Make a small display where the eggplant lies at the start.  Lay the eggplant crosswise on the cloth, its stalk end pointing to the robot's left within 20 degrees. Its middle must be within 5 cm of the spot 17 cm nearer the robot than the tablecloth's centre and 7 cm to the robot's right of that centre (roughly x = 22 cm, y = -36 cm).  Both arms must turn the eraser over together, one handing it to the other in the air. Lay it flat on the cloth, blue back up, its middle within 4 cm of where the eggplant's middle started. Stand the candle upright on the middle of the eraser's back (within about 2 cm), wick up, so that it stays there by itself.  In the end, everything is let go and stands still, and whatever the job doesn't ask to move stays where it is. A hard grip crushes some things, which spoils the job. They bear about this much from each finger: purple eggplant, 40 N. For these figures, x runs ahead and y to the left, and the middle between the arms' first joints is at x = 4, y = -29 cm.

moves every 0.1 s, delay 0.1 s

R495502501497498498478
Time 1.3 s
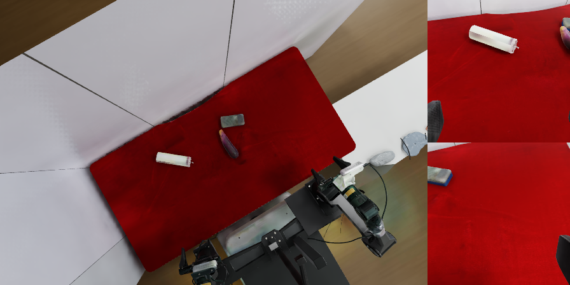C586 R609791249456557570588510547095 L481788170476552582595495530100

R490505502493495496478
R483509503489492492488
R478510504486490489500
R475510505485490488500
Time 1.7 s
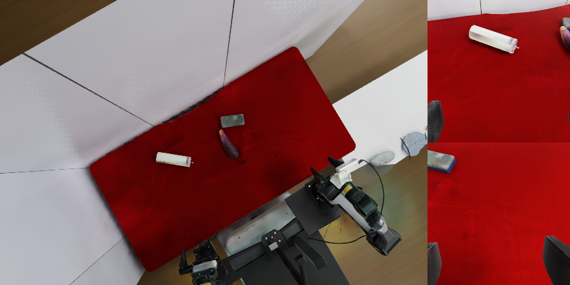C586 R606794250457568560585508552078 L481788170476552582595495530100

R472509505485491487500
R470510506485492487500
R468510507486493486500
R464512507486494486500
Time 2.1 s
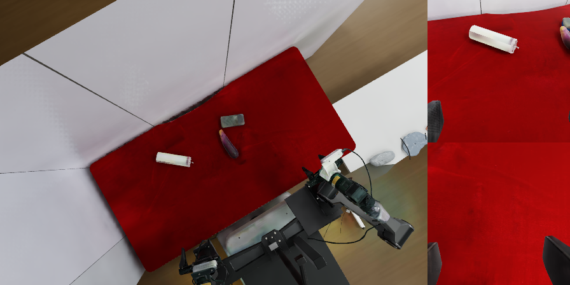C586 R595800250465586538579505561078 L481788170476552582595495530100

R462514509487495485500
R461515511489496485500
R459515512491497486500
R463514511493498489500
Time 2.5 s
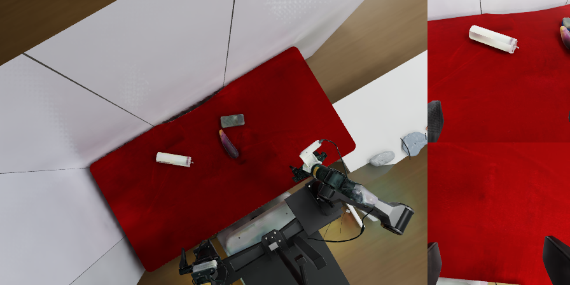C586 R585804252479595524577501564078 L481788170476552582595495530100

R462515511495499491500
R461516511496499492500
R459516511496500492500
R458516512497500494500
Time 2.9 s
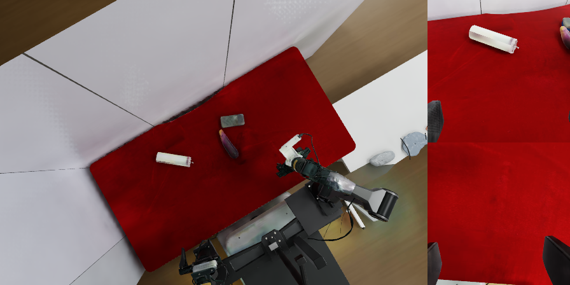C586 R573810255490598516576497565078 L481788170476552582595495530100

R458517512498501495500
R459517511499501496500
R458517511499502498500
R458517511
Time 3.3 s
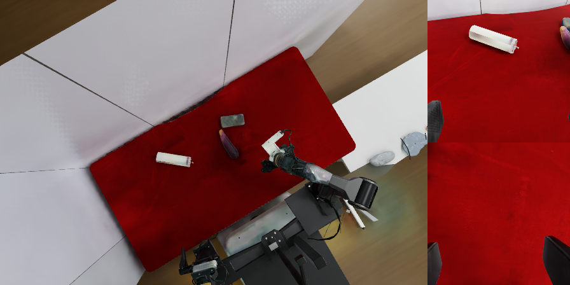C586 R558817258496599512577495563078 L481788170476552582595495530100

R458517512500502499500
R458518511501503500500
R458518511501503501500
R458518511501503502500
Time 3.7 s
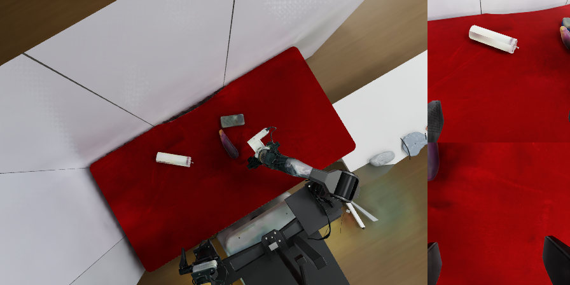C586 R546822260497599511579496561078 L481788170476552582595495530100

R457517511502503502500
R457517511502504503500
R460516510502503503500
R472512508502502502500
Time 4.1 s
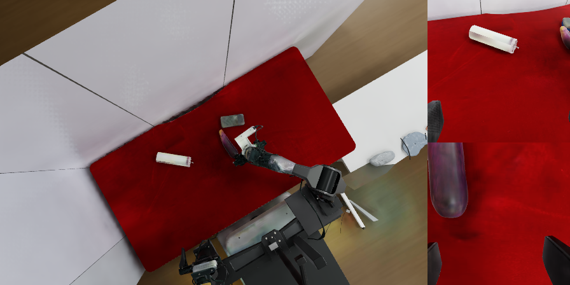C586 R532829263495599512582498557078 L481788170476552582595495530100

R476510507502502502500
R479508507502502502500
R479508507502501503500
R481507507502501502500
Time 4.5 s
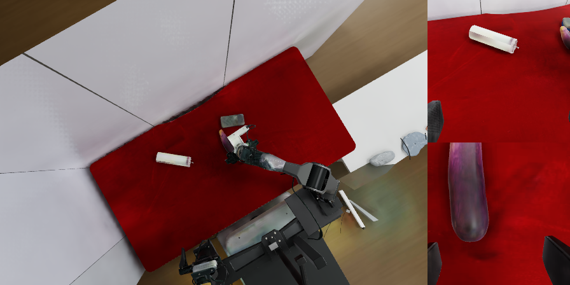C586 R527831265493599512583499555078 L481788170476552582595495530100

R484506506
R487505505502501502500
R489504504
R489504504
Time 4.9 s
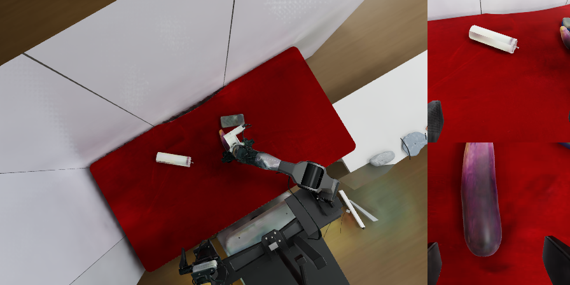C586 R523833266492599513584500554078 L481788170476552582595495530100

R489504505
R490504505502500501500
R493502504
R495501503
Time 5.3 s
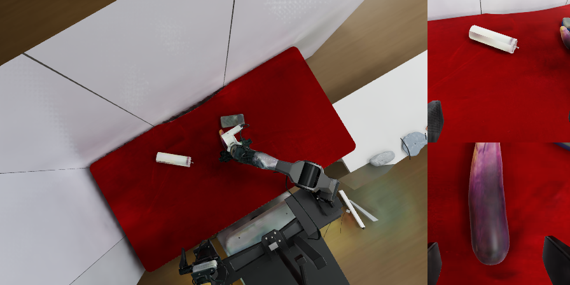C586 R520834266491599513585500553078 L481788170476552582595495530100

R496500503
R497501503
R498501503
R498501503
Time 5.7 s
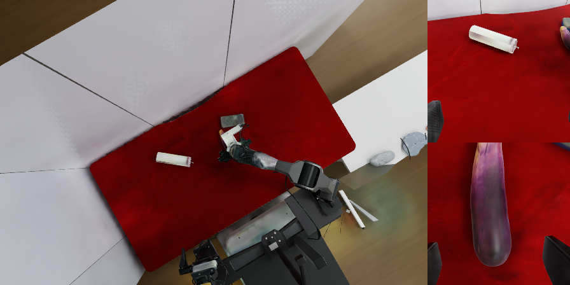C586 R520834266491599514585500553078 L481788170476552582595495530100

R498500502
R498500501
hold
hold
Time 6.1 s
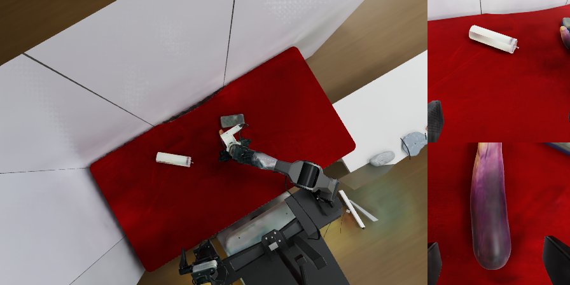C586 R519834267491599515584500554078 L481788170476552582595495530100

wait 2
R498514502
R497525504500499500500
R497531505
R500530505499499499500
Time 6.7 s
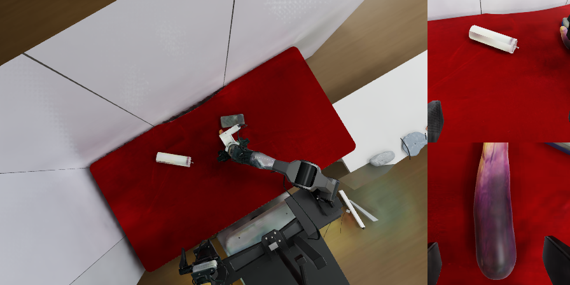C586 R517840267490598515584501555078 L481788170476552582595495530100

R502525504
R504521504499499499500
R504517503
R504514502
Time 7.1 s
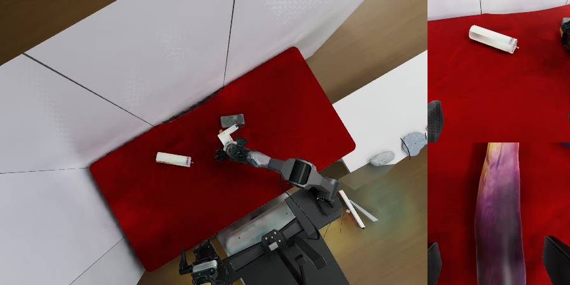C586 R516846268489598514584501555078 L481788170476552582595495530100

R505513502
R505513502
R506513503
R506513503
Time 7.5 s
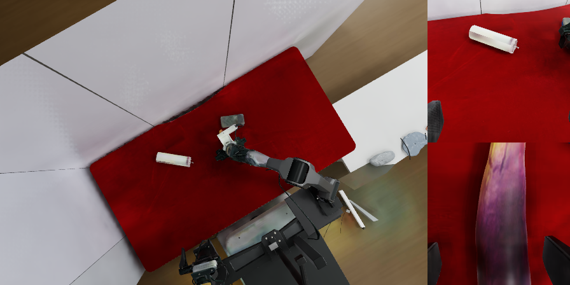C586 R516850268489598514584502555078 L481788170476552582595495530100

R506510502
R506507501
R506505501
R506504501
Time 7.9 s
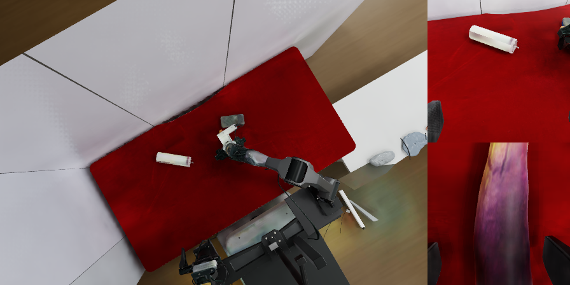C586 R516851269489598514583502555078 L481788170476552582595495530100

R507504501
R506503501500499498495
R504502501500499499495
R501501500500499500490
R500500500500499500490
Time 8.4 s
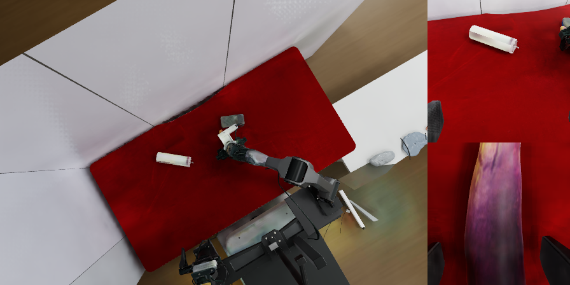C586 R517852269490599514583500556068 L481788170476552582595495530100

R500499500500500500490
R500499500500500500490
R500499500500500500490
R499499500500500500490
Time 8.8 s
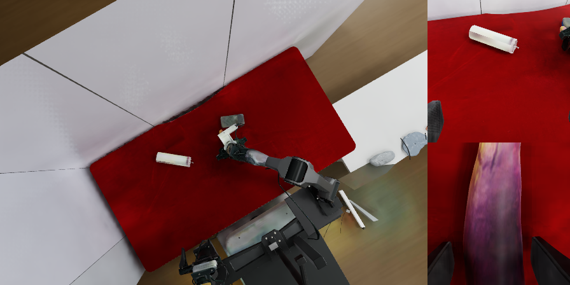C586 R517852269490599514583500556055 L481788170476552582595495530100

R500499500500500500490
R500499500500500500490
R500499500500500500490
R500499500500500500490
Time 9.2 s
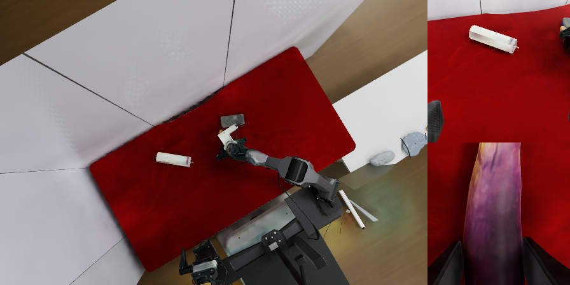C586 R517852269490599514583500556041 L481788170476552582595495530100

R500499500500500500490
R500499500500500500490
R500499500500500500490
R500500500500500500490
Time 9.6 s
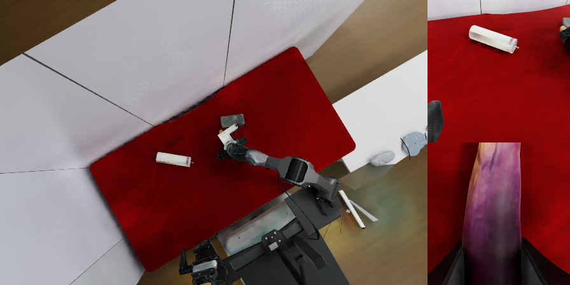C586 R517852269490599514583500556036 L481788170476552582595495530100

R500500500500500500495
R500500500500500500495
R500500500500500500495
R500500500500500500505
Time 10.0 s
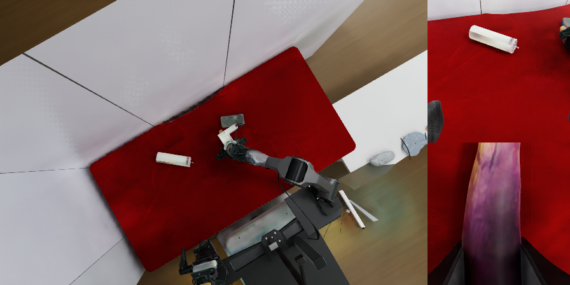C586 R517852269490599514583500556036 L481788170476552582595495530100

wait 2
R500486500
R501473499500499500500
R505462493500493500500
R508455487500487501500
R511467482500481502500
R516484476499478500500
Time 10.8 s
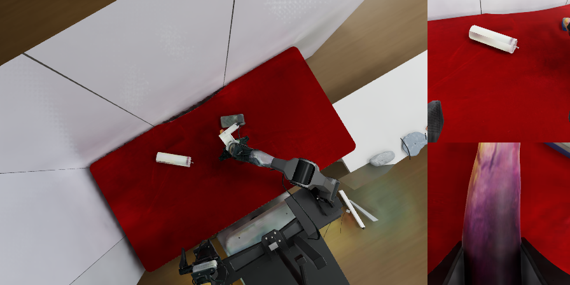C586 R521839267489598513573499568036 L481788170476552582595495530100

R517497473499476500500
R515500473499476501500
R512499474500476502500
R511498475500476503500
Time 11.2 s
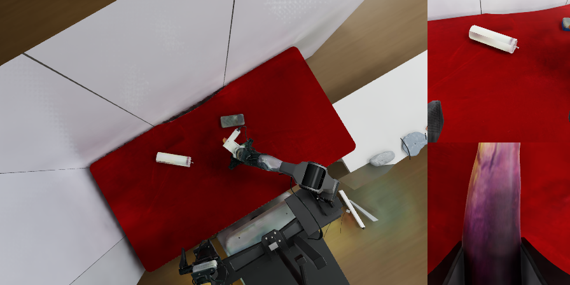C586 R528840260489599509555498583036 L481788170476552582595495530100

R511498475500476503500
R511498475500476503500
R512498475500476503500
R512498475500476503500
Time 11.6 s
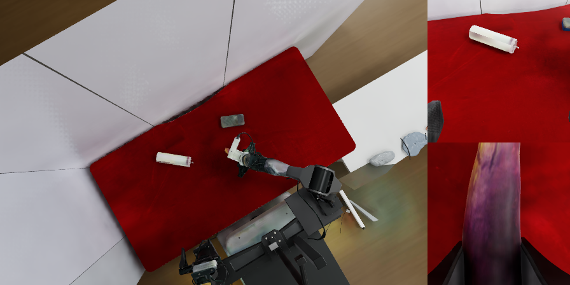C586 R534841251487599505527499596036 L481788170476552582595495530100

R512498475500476503500
R512498475499476503500
R512499475499476503500
R513499475500476503500
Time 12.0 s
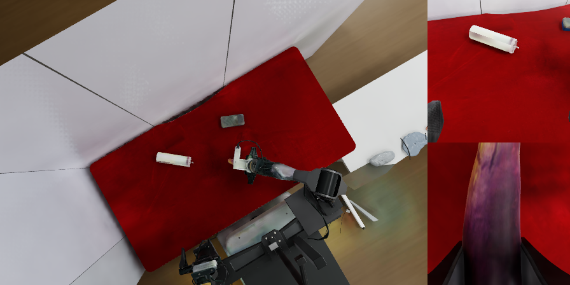C586 R539841245486599500503500600036 L481788170476552582595495530100

R513499475500477503500
R513499475500477502500
R513500475499477502500
R513500475499476502500
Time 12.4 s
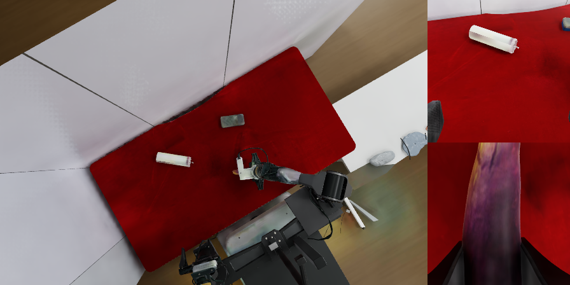C586 R546841236486599495473501596036 L481788170476552582595495530100

R511508477499479503500
R508513481500483503500
R506515485500487503500
R503512489500491502500
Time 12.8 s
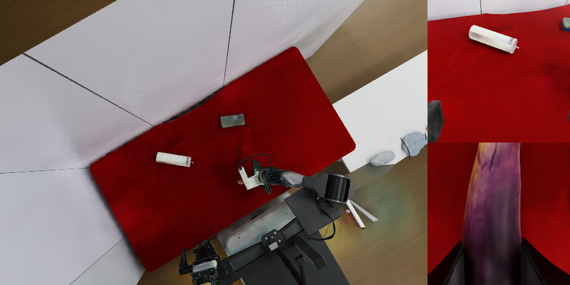C586 R550844231486599492454500589036 L481788170476552582595495530100

R501513492499495501500
R500514494
R500514496
R500513496
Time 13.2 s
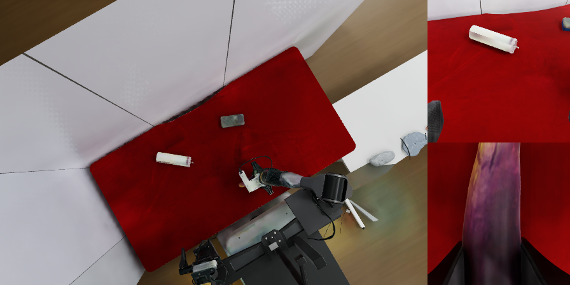C586 R550848230486599492451500587036 L481788170476552582595495530100

R500512497500500500500
R500512497
R500512497
R500509497
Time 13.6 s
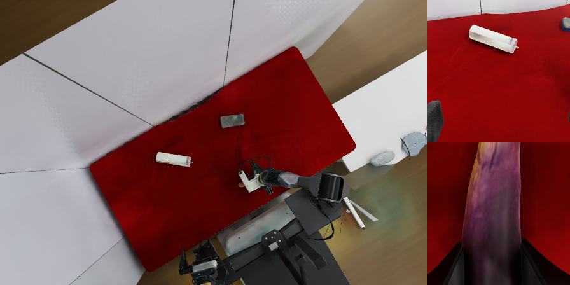C586 R550851230486599492450500587036 L481788170476552582595495530100

R500506497
R500504497
R500503497
R501502498
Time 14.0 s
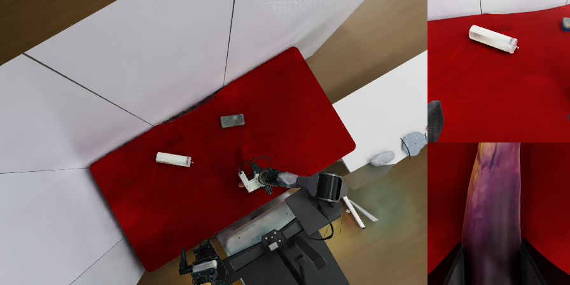C586 R550852229486599492450500587036 L481788170476552582595495530100

R500501499499500500540
R500501499499500500540
R500501500500500500530
R501501500500500500510
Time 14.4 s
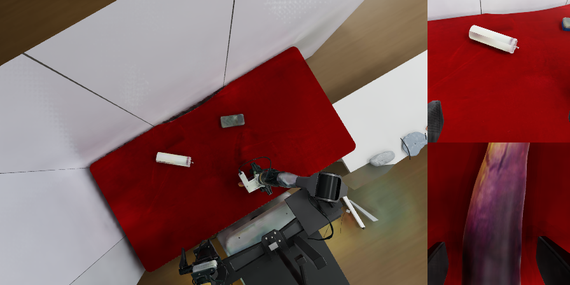C586 R550852229485599491450501587077 L481788170476552582595495530100

R501500501
hold
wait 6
R502486501500500500506
R503472503500500500507
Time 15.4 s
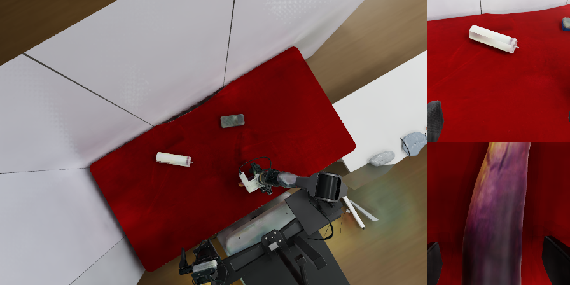C586 R550852229485598491450500587080 L481788170476552582595495530100

R502455513499502501500
R500444524499504502500
R491456535500505504500
R486472540500505504500
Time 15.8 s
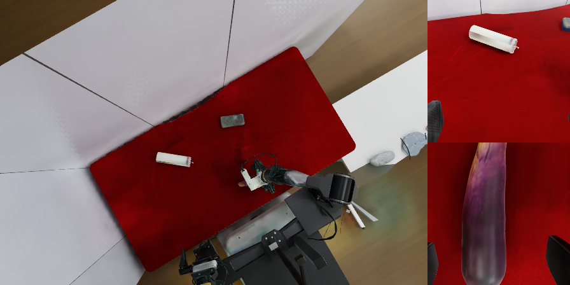C586 R551838234484598490454502589084 L481788170476552582595495530100

R483486543500505504500
R486491531500504504500
R485496530499504503500
R484498533498505503500
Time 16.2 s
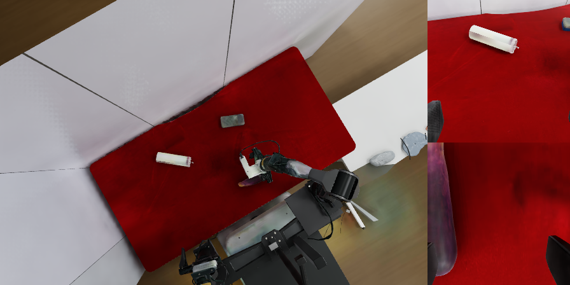C586 R546835246479597491458499591084 L481788170476552582595495530100

R481498540498506504500
R485497531499504504500
R485497531499504504500
R483498533498505504500
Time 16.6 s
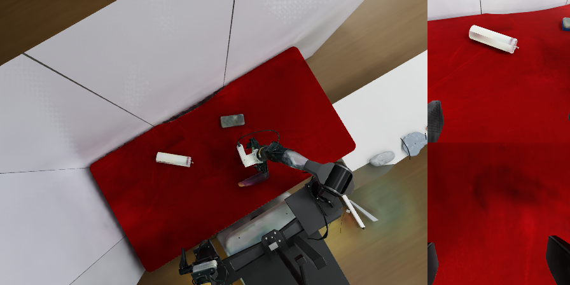C586 R541835259474596491463498593084 L481788170476552582595495530100

R481498540498506505500
R485497531498505504500
R485497531499505504500
R483497533498505504500
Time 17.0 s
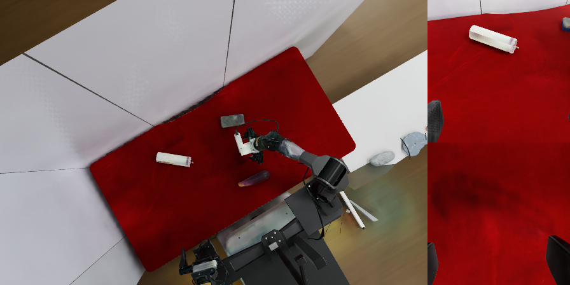C586 R537836268470595492469498595084 L481788170476552582595495530100

R481497539498506504500
R486496531499504504500
R486496531499504504500
R484496534498505504500
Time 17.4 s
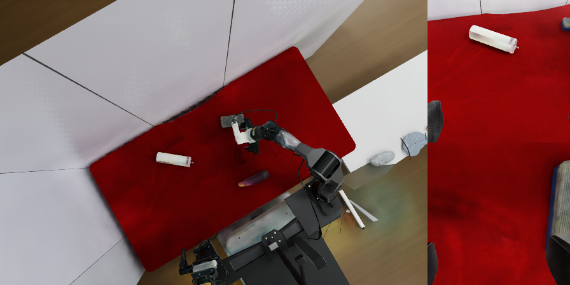C586 R532836280466594493474498597084 L481788170476552582595495530100

R482497538498506505500
R486496530498505504500
R488496526499504503500
R489496522499503503500
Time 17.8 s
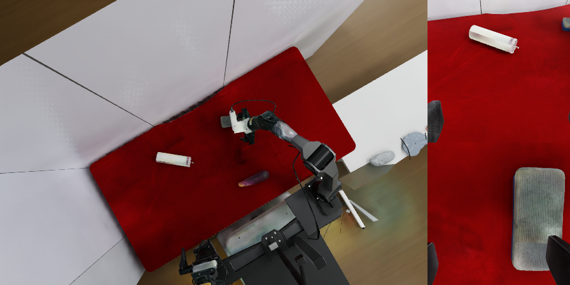C586 R528836290463593493479499598084 L481788170476552582595495530100

R489496521499503503500
R491496519498503503500
R493496516498503503500
R494495513499503502500
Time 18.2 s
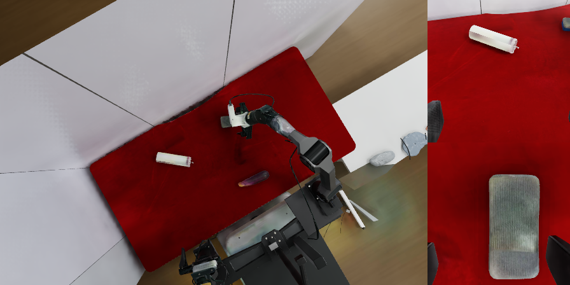C586 R525837296460592493482499598084 L481788170476552582595495530100

R494495511
R494495511499502502500
R495495511499502502500
R496496511499503502500
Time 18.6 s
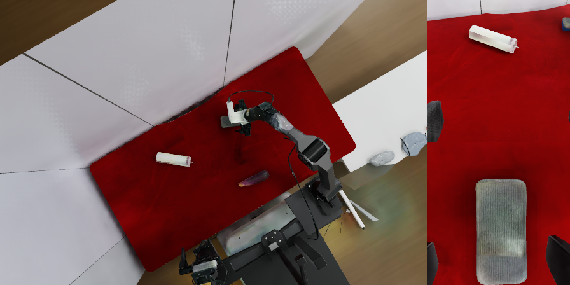C586 R524837299459591494483499599084 L481788170476552582595495530100

R496496508
R497495505
R497495503
R498494503
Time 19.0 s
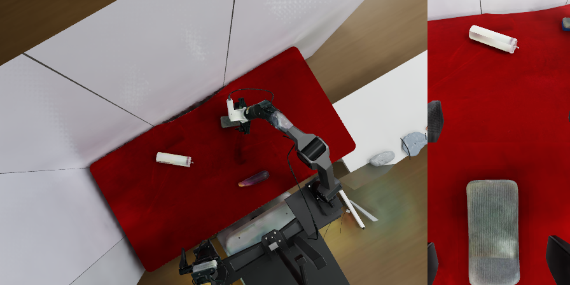C586 R524837300459591494483499599084 L481788170476552582595495530100

R498494503
R498495502
R498496502
R499497501
hold
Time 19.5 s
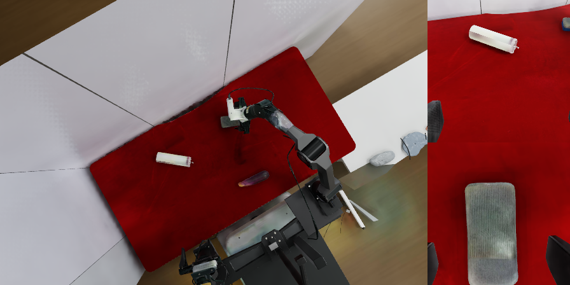C586 R523836301458590494485500599084 L481788170476552582595495530100

hold
hold
R494513499
R489523499
R486529498
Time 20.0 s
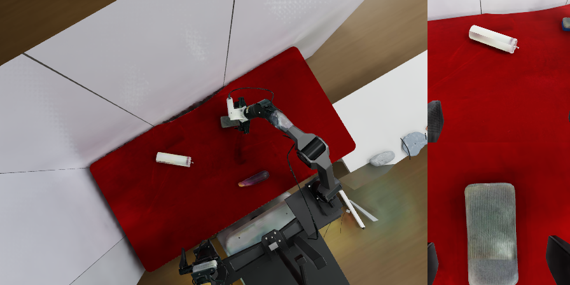C586 R523838300458591493485501599084 L481788170476552582595495530100

R486526498
R486519499
R487514500
R489511501
